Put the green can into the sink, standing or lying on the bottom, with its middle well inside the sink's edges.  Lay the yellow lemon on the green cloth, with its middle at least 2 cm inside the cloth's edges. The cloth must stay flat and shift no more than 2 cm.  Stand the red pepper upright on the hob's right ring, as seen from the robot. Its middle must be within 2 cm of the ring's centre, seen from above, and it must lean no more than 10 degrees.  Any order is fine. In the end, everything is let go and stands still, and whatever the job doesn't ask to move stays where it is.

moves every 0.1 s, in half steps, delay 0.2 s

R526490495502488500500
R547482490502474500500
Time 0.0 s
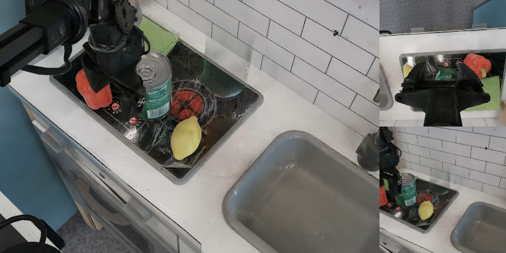C559 R476622334498600494429503570052

R567486488504472497500
R575492487504470497500
R549498489502482498500
R539516489502486498500
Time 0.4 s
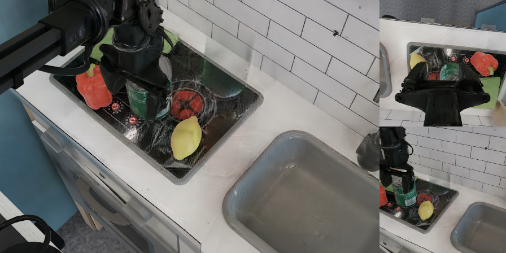C559 R485619332498600497417500555052

R535532492500478498500
R537538489498482498500
R521524490498490500500
R511522492498490500500
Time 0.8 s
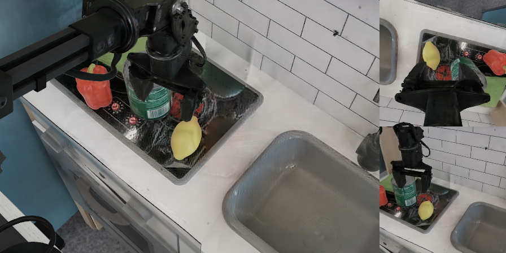C559 R493621332500600501410500544052

R507528493498488498500
R505532491496488501500
R505526491496488501500
R505522493498490500500
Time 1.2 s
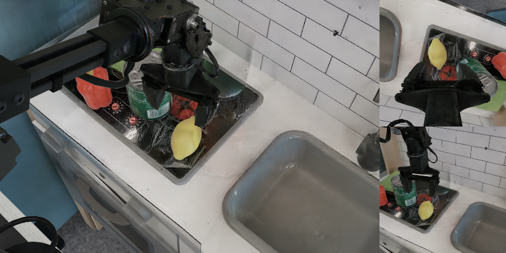C559 R497625331501600502408500538052

R503522493498492500500
R501522492496492501500
R501522494498492500500
R501518494498494500500
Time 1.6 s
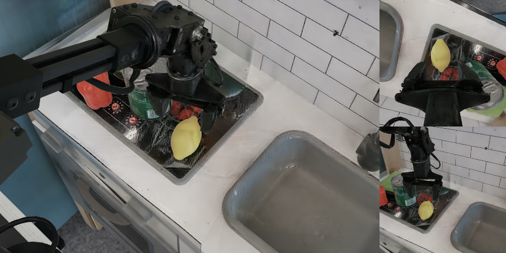C559 R498628331502600502406501533052

R499512492
R497508494
R497508494
R497508494
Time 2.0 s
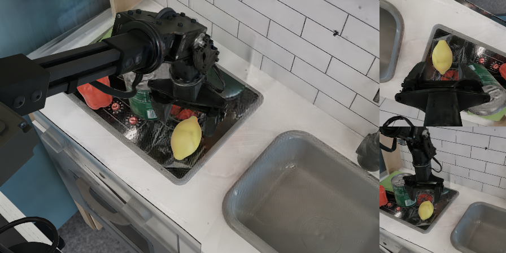C559 R499630331502600503405501531052

R497506494
R497504496
R498502498
hold
hold
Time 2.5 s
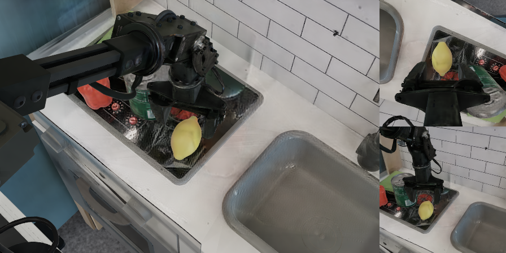C559 R498631330501600502405501531052

R498516500
R498528502
R498522500
R498518500
R498520502
R498520500
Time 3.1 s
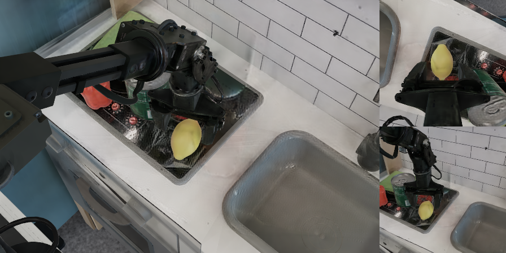C559 R498635330501600502405501531052

R498516500
R498512500
R498512500
R498514500
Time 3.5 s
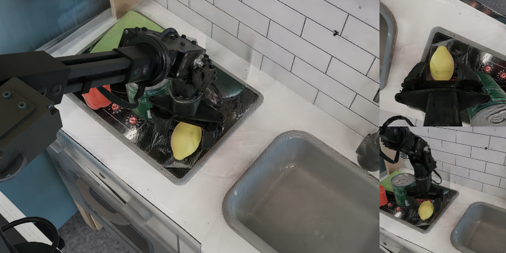C559 R498638330502600502405501531052

R498514498
R498508500
R500502502500498500477
R500500502500498500477
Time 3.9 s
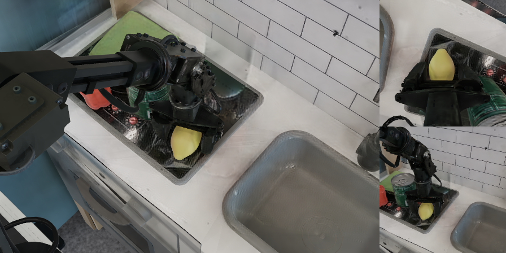C559 R498641330502600501405501531052

R500500502500500500487
R500500502500500500493
R500500502500500500493
R500500502500500500493
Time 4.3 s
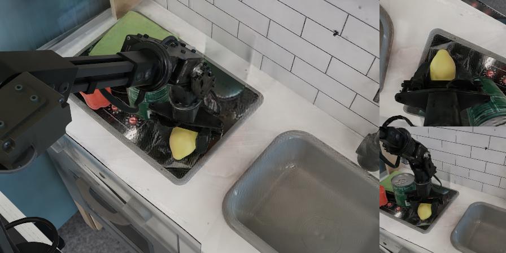C559 R498641330501600501405501530036

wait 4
R500468500
R500436500
R498408502
R502386512507500495490
R484398533507500495490
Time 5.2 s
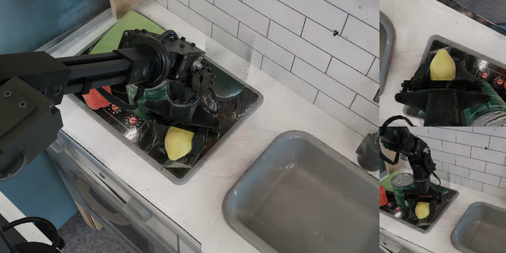C559 R497636328498600497405499530036

R467416555505500495504
R455452565
R451476568504496497500
R452490561
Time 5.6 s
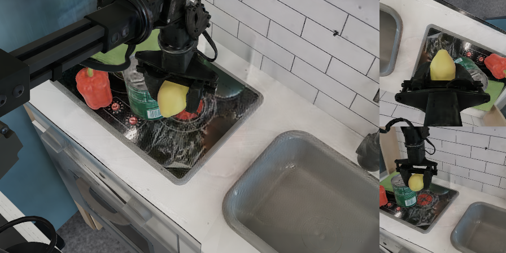C559 R494619335499600500405500533036

R454498561
R452498563
R454498561
R461508564
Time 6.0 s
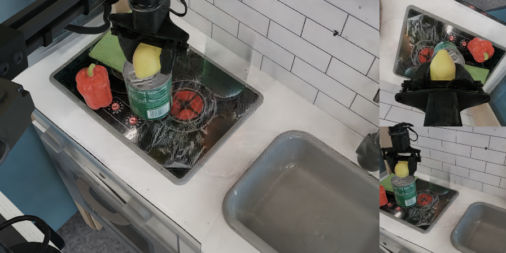C559 R486617347501600501405500532036

R467518567
R470520562
R478530561
R486538559
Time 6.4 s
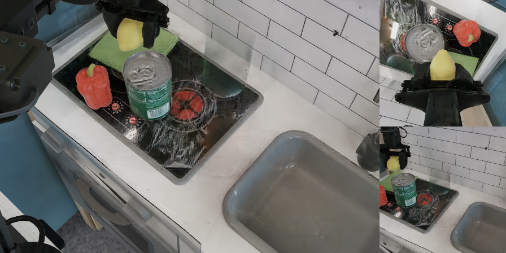C559 R480620359501600501405501531036

R491542554
R491544538
R492538524
R491534516
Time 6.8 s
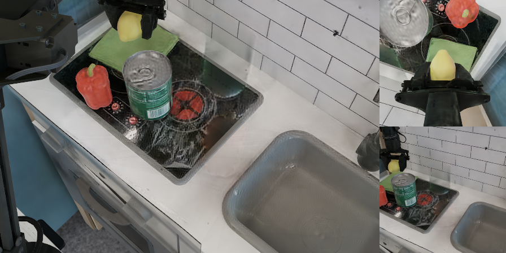C559 R479628369501600499405501531036

R490526514
R492518512
R492508510
R491506508
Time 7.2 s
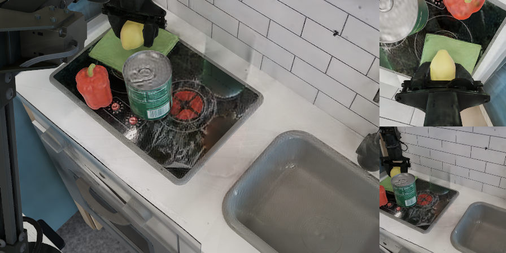C559 R479635372501600499405501531036

R491508506
R491508506
R490508502
R490508502
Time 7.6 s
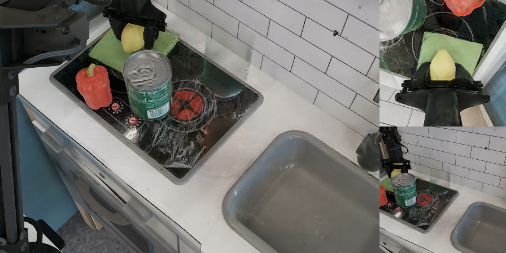C559 R479637373501600500405501531036

R488508502
R488506502
R490502502
R492500499
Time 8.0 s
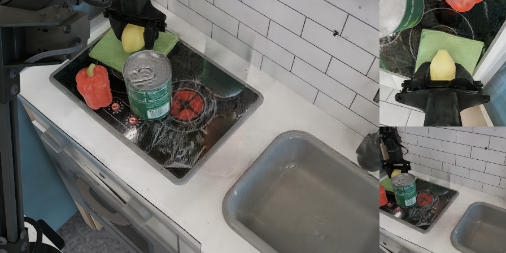C559 R479638374501600502405501531036

R492500499
R492500501
R492498499
R494498499
R496498501
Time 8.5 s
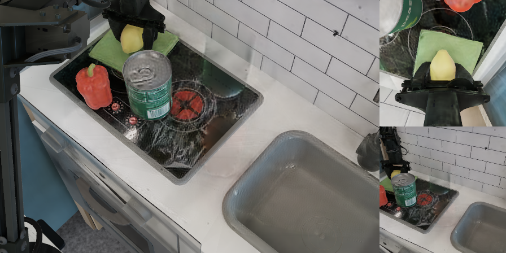C559 R478639374501600501405501531036

hold
hold
hold
R500500500500498500516
R500500500500498500516
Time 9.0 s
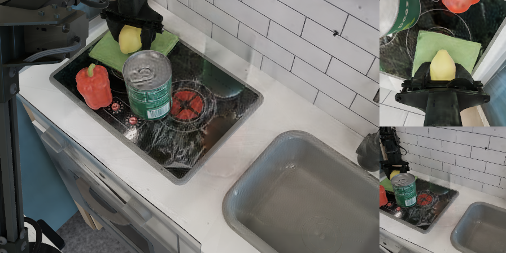C559 R478639374501600501405500531036

R500500500500500500511
hold
hold
hold
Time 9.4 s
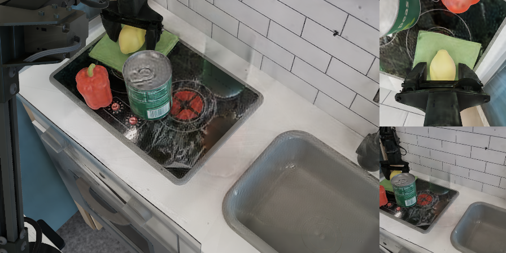C559 R478639374501600501405500531051

hold
R500486500
R500472500
R500454500
R500434502
R501450508
R501476508
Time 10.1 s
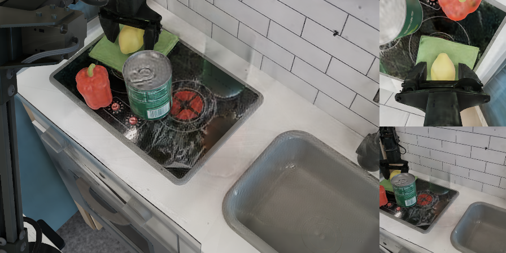C559 R477636372500600497405501531051

R501492504
R501492504
R500494502
R501494504
R501494504
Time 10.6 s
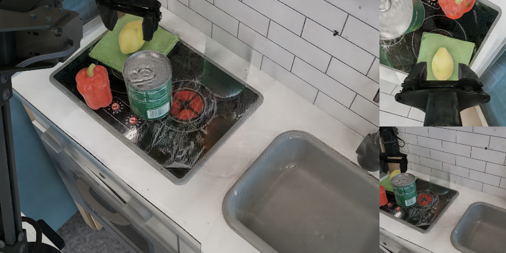C559 R477631372500600499405500531051

R500496502
hold
hold
R506472487513502506500
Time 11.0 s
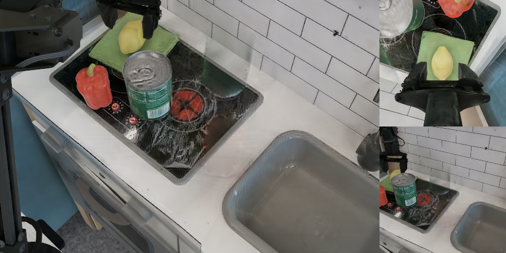C559 R477631373500600500405500531051

R512446476524506512500
R524428461533508514500
R532434452533510512500
R542458440531512513500
R543476433531510513500
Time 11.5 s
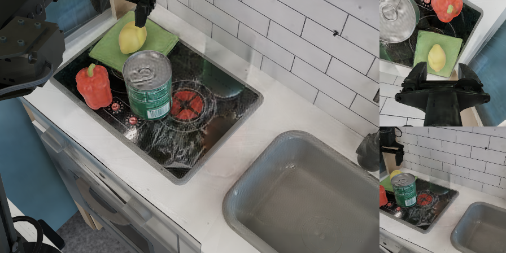C559 R476619369492598517406487530051

R533490447520510509500
R534498449518510509500
R530504450522506508500
R533506445518510509500
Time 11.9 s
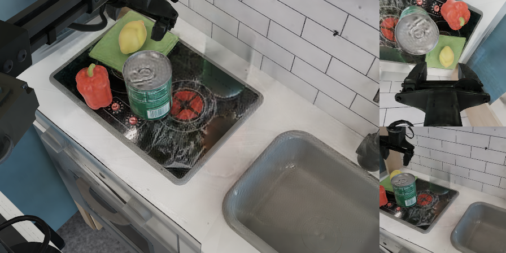C559 R482614359485592536409474531051

R526502465511510504500
R519506472509508503500
R516508475511504504500
R519510472509506505500
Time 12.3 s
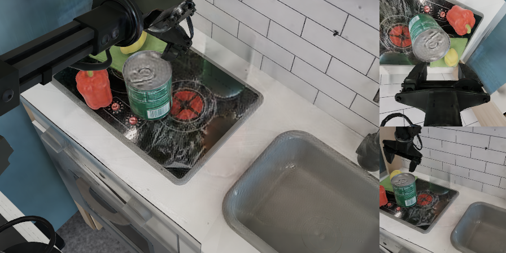C559 R486614352482587547411466530051

R520508476507508503500
R515508479507506503500
R513508479507504503500
R513510479505504503500
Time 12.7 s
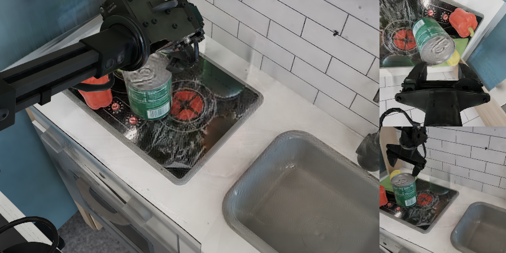C559 R488615348480583552413461529051

R515508481505506503500
R513508483504506501500
R510506486
R506504491
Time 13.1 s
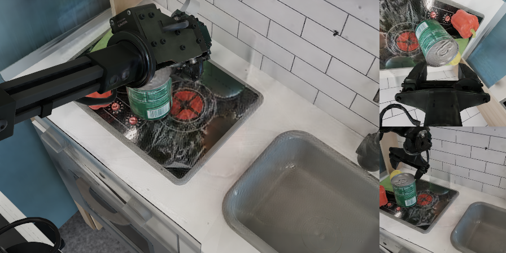C559 R489616346479580556414458528051

R505504493
R507504495
R507504495
R505504493
R503504495
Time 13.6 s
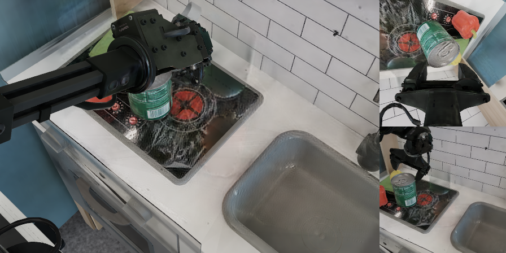C559 R490616345479580556414458528051

hold
hold
hold
R500522500
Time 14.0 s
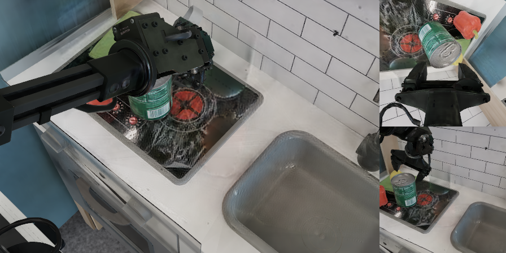C559 R490616345480580557414458529051

R498544502
R496548501
R496544499
R498532498
R498526500
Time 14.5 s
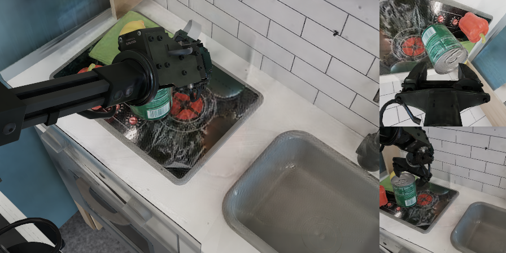C559 R490622345482579558414459529051

R492516489
R486514478
R478512465
R475510460
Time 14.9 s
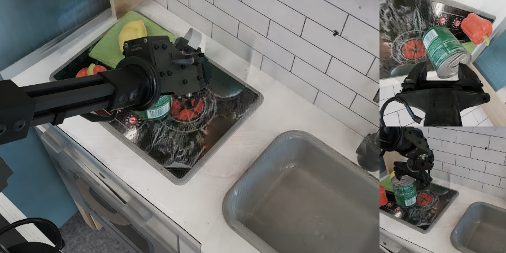C559 R490624345482578560414458529051

R474514458496496501500
R472518456494496501500
R472522454494496503500
R472524456494496503500
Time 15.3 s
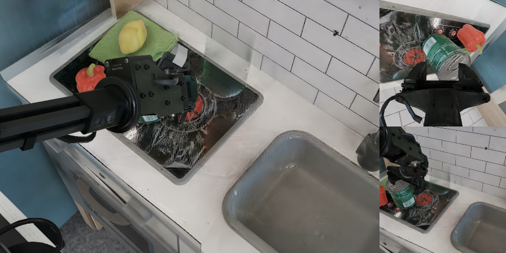C559 R487623339483577561414458529052

R474524456492498503500
R476524456494498501500
R476520456494498501500
R476516458492500503500
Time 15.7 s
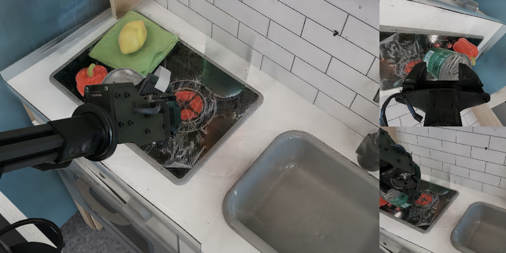C559 R482625332482577561413458527052

R487514472492500501500
R493494485
R491490483
R491490483
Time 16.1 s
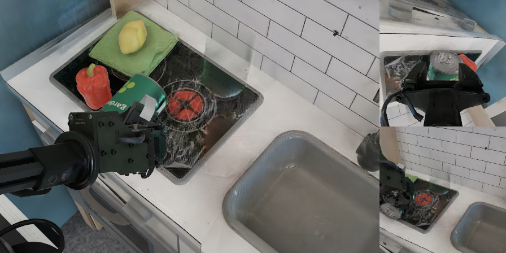C559 R478628325481580557414458529052

R492482487
R492472487
R497480492
R502490500
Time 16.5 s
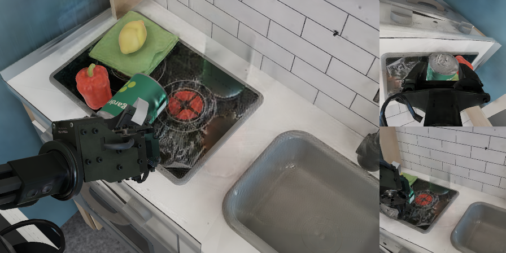C559 R477626322480580557414458529052

hold
hold
R499500508489502496500
R501500518478504492500
R503498542458504481500
